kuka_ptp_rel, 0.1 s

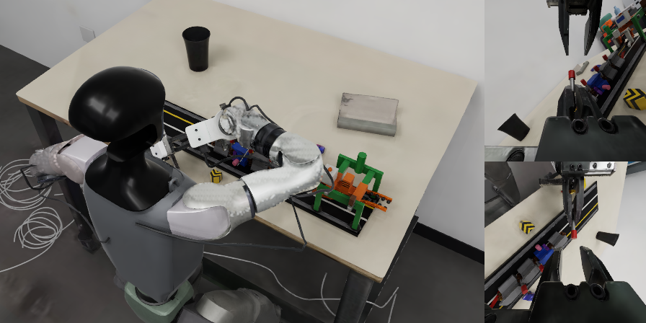R joints -88 -47 79 -18 7 14 38, 291 51 139, 29 60 -74, 35 65 67, 25. L joints 0 57 -35 -5 2 -33 20, 281 108 100, 81 -56 16, -35 -68 -64, 7. Camera -354 -464 923, 56 39 -73, 57 -82 0

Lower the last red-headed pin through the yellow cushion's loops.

R: GRIP(25.7)
L: PTP_REL {A1 -0.53, A2 -0.32, A3 -0.21, A4 -0.25, A5 0.28, A6 0.67, A7 -0.30}
L: GRIP(0.0)
